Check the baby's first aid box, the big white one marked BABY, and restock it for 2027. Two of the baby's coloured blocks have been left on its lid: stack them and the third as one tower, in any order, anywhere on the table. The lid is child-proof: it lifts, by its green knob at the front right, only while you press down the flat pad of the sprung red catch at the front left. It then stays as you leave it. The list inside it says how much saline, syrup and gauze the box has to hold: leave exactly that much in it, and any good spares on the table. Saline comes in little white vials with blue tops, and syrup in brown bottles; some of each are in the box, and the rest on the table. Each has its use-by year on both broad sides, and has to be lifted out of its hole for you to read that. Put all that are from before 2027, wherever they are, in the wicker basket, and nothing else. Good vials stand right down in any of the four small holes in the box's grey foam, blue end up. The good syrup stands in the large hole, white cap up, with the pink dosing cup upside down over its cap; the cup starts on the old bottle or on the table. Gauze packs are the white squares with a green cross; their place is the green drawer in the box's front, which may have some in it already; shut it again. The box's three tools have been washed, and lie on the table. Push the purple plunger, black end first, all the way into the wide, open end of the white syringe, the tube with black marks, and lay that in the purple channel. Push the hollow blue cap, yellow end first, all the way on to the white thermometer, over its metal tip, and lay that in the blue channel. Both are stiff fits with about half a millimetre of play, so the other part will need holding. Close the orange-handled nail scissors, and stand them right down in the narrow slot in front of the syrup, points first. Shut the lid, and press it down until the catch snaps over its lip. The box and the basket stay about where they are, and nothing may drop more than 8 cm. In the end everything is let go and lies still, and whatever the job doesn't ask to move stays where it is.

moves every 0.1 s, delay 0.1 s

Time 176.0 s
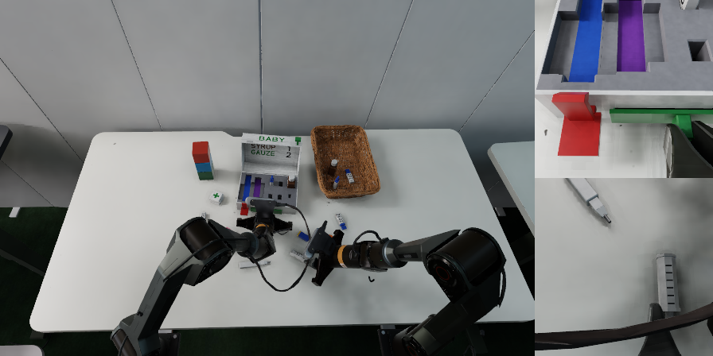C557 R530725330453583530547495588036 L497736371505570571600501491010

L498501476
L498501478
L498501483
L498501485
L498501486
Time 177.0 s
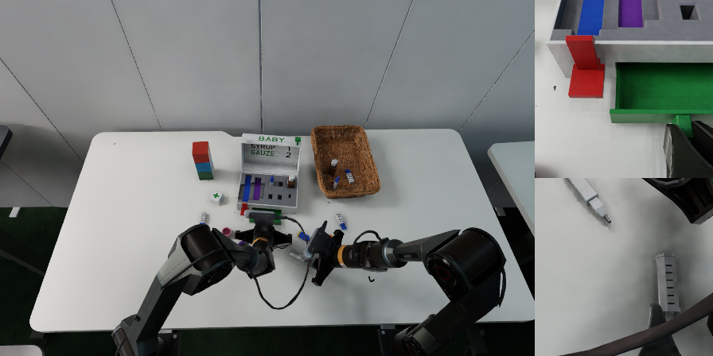C557 R530725330453583530547495588036 L496736361505569572600501492010

L498500492
L499500493
L498501494
L498501494
L499500494
L499500495
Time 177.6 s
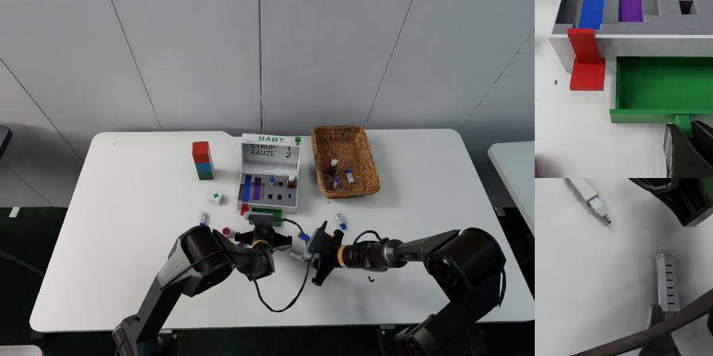C557 R530725330453583530547495588036 L496736360505569572600501492010

L499501497
hold
hold
hold
L499500500499501500517
L499500500499501500517
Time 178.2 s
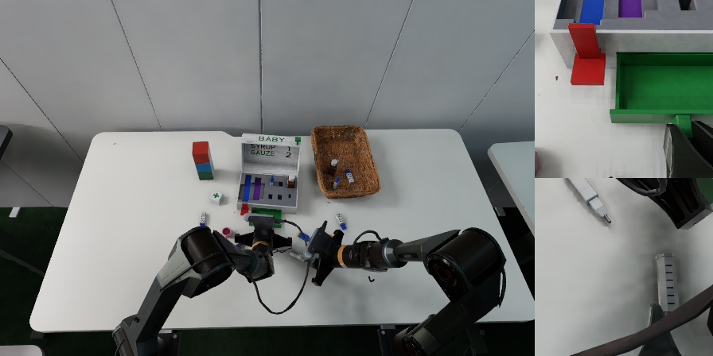C557 R530725330453583530547495588036 L496736359505570572600501491013

L499500501500501500512
L501498503
L501497504
L501498503
L500498503
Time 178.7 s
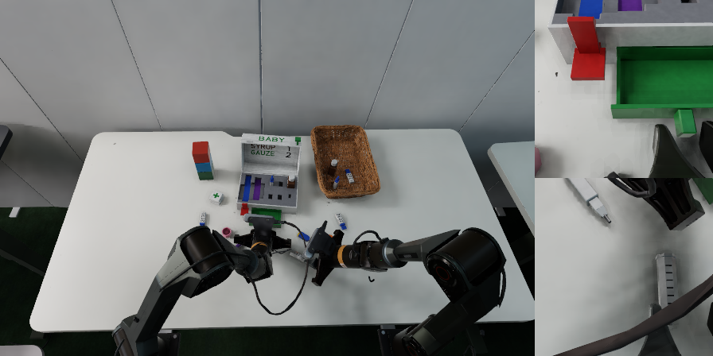C557 R530725330453583530547495588036 L496736359506570571600502490025

L501498502
L501498502
L501498501
L501498501
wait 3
L500493498
L500488495
L499479495499500500500
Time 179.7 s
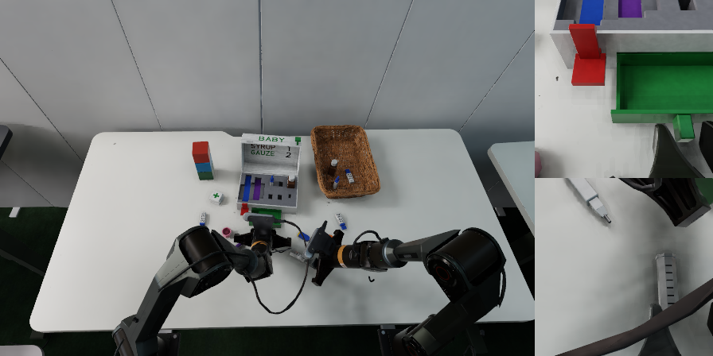C557 R530725330453583530547495588036 L497734359507569572600500491025

L497473494498501500500
L497469505497505497500
L498468515497508495500
L492470531497510495500
L487470542498512495500
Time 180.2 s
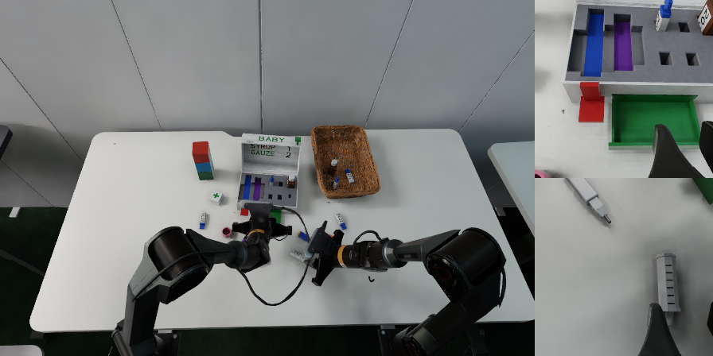C557 R530725330453583530547495588036 L496719365515568572599493487025

L481478540498512498527
L477486533497512501527
L478494523496510503513
L475504516494509505500
L470510512493508506500
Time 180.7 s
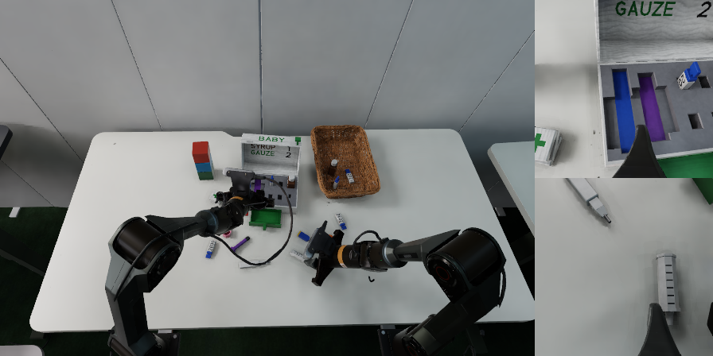C557 R530725330453583530547495588036 L486712381523570568597491477052

L466514510492508507500
L464517505491507507500
L462520502490506507500
L463522499489505507500
L474519497491504505500
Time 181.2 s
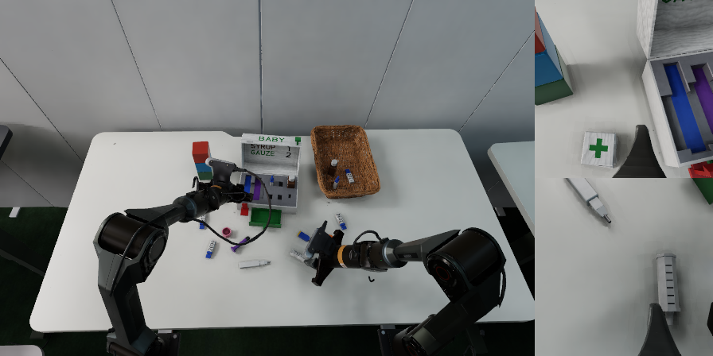C557 R530725330453583530547495588036 L469716385521578559596497471052

L478518495492504505500
L481516494492504505500
L481516494492504504500
L484514494493503504500
L487513494493502503500
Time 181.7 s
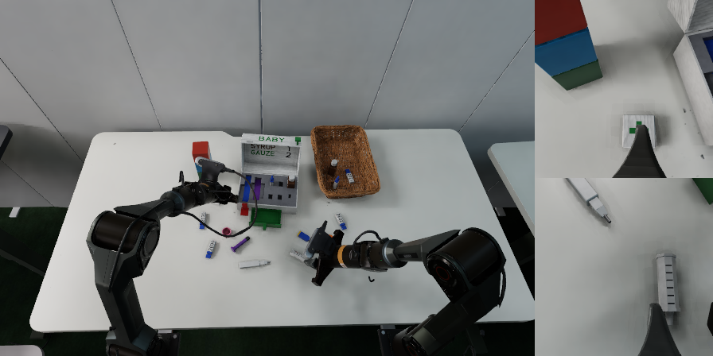C557 R530725330453583530547495588036 L461720385518583553595500468052

L490512494494501502500
L492512494494501501500
L492511494495501501500
L492511494495501501500
L492511494495501501500
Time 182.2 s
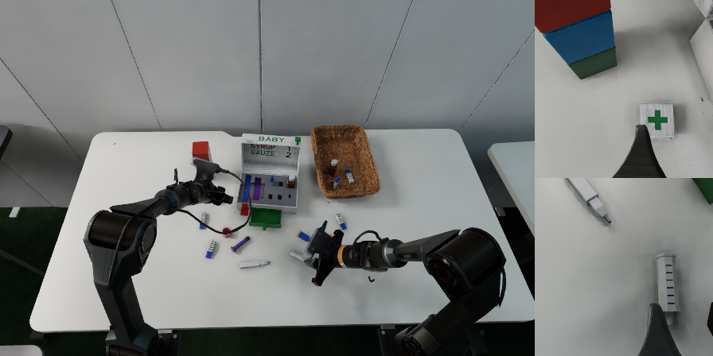C557 R530725330453583530547495588036 L457721385516585551594502467052

L494510494495501501500
L497509494495501501500
L500509495496501500500
L501508495496501500500
L501508495496501500500
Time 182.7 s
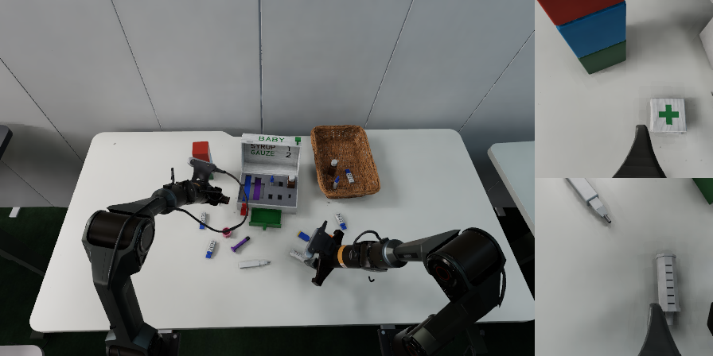C557 R530725330453583530547495588036 L455722384515586549594502467052

L501508495497501500500
L500506496
L500504498
L500503498
L500502498
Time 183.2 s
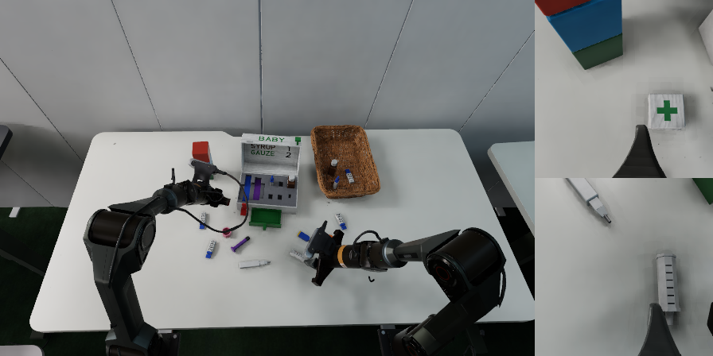C557 R530725330453583530547495588036 L455724383516587547594501466052

hold
hold
L501504501
L503508503
L503513506
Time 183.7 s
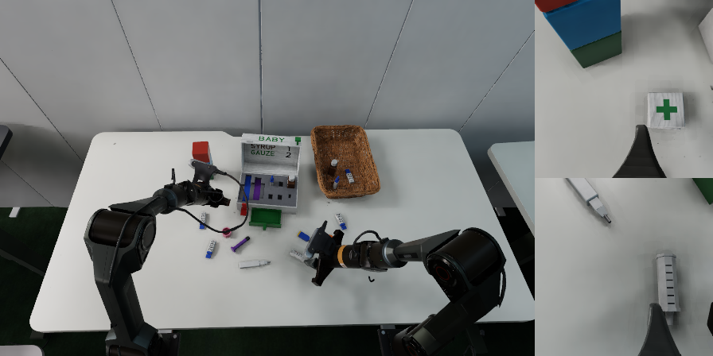C557 R530725330453583530547495588036 L455725383516587546594501466052

L504514510
L504511512
L503505511
L504503510
L504503510
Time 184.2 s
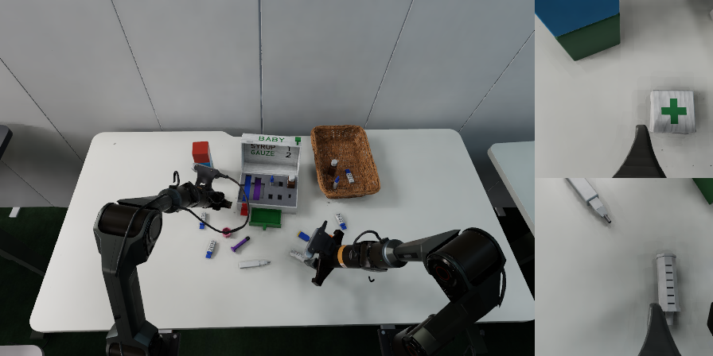C557 R530725330453583530547495588036 L456731384516588545594500466052

L504504510
L503504509
L503502509
L503501508
L503501508
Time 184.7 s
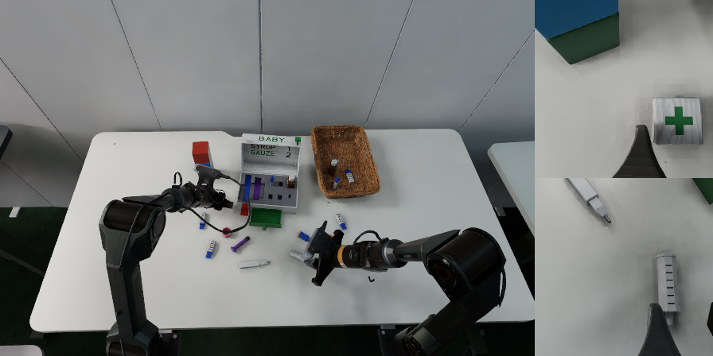C557 R530725330453583530547495588036 L457734386516588545594500466052

L502500507
L502498506
L502497505
L502496505
L501496505
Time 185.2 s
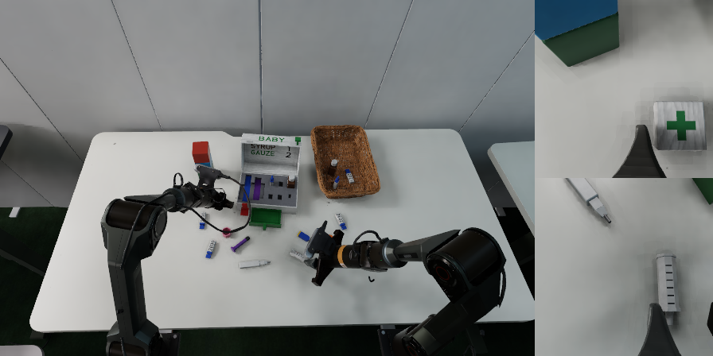C557 R530725330453583530547495588036 L457735387516588545594500466052

L501497505
L501497504501500500471
L501498503500500500471
L501499501500500500485
L501500499500500500491
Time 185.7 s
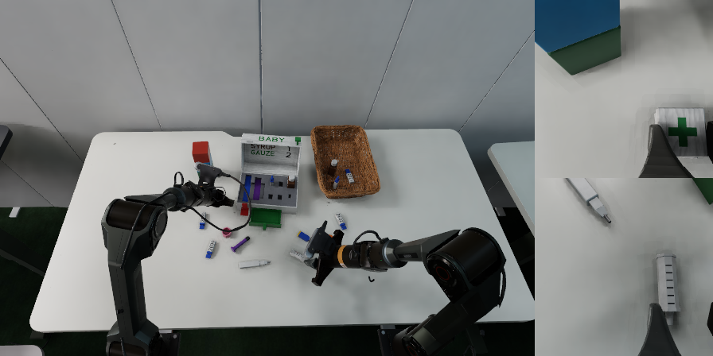C557 R530725330453583530547495588036 L457734388516587547594501466033

L501501499499500500491
L500501499499500500491
hold
hold
hold
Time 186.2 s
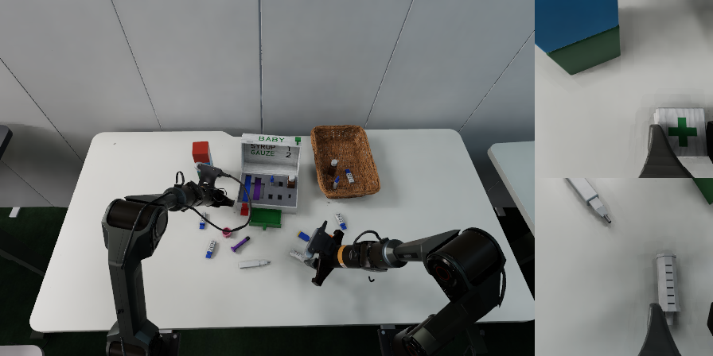C557 R530725330453583530547495588036 L457734388516587546594501466033

hold
L501496500
L502492500500501499490
L504484495
L506474491499501498490
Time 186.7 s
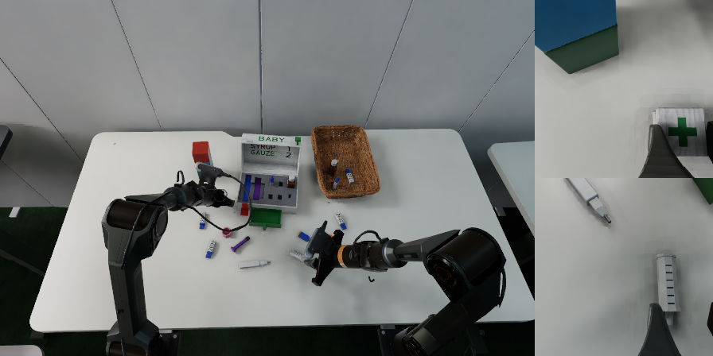C557 R530725330453583530547495588036 L458733388516588545594500465033

L509468478497499498490
L511469466494499499490
L516479459492498500490
L520487458491497500490
L519493464492497500490
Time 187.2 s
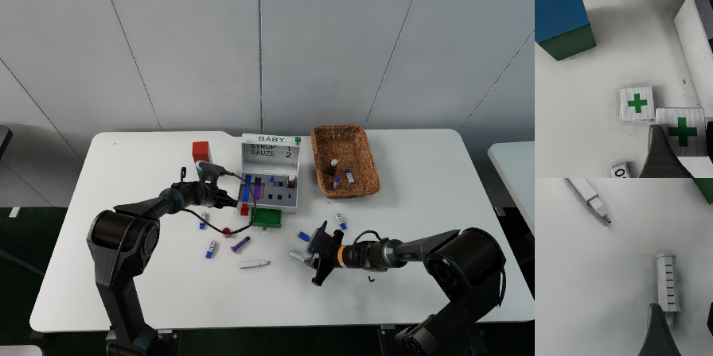C557 R530725330453583530547495588036 L463722377517590540594497467033

L523497467493495502490
L527499469494494503490
L522500476496494503490
L523498479499492503490
L527496480501490504490
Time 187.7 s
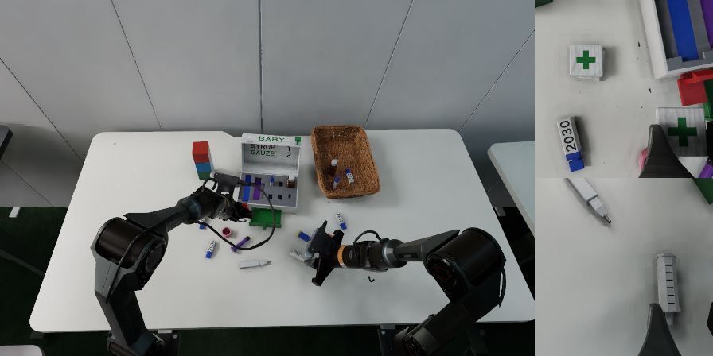C557 R530725330453583530547495588036 L473722365511593534597498474033

L533497489505488503490
L532497500508489501490
L523499506507492500490
L517503509506494500490
L514505510505496500490
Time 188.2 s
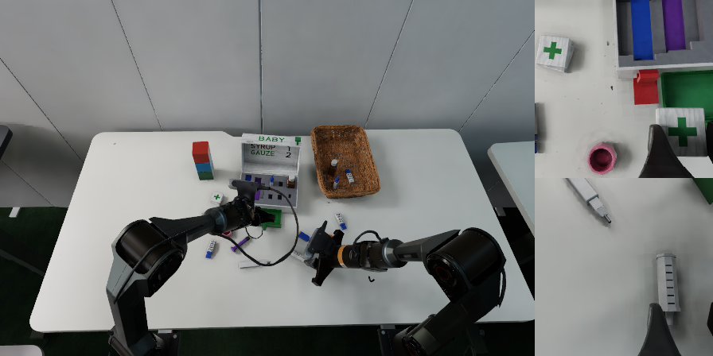C557 R530725330453583530547495588036 L485721364504590542599502486033

L513505510504497499490
L511504508503498499490
L510503507503498500490
L507502505
L506502504
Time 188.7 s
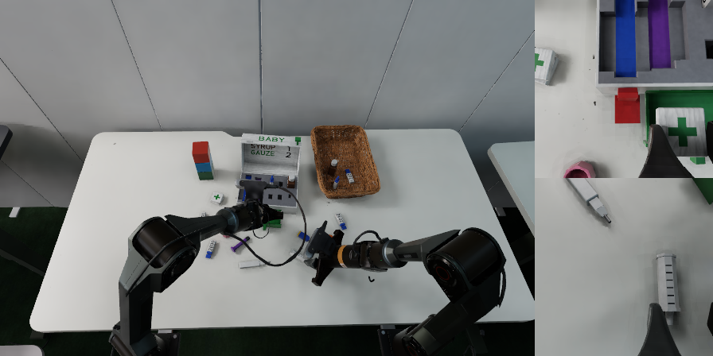C557 R530725330453583530547495588036 L490723367504588547599501490033

L505502504502499500490
L505503505
L506504505
L504502503
L502501501
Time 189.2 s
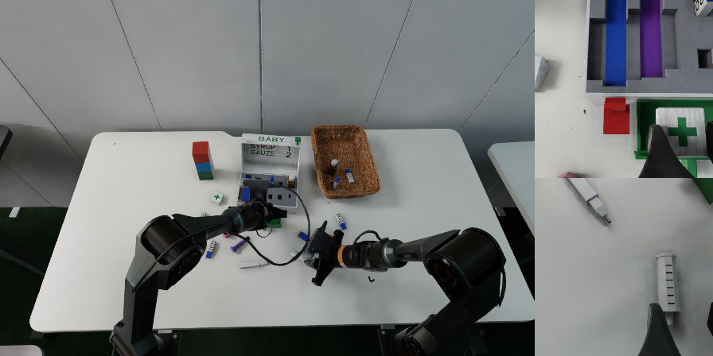C557 R530725330453583530547495588036 L492724369504588548600501491033

hold
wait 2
L499503500
L499506500
L499511500
L499514500
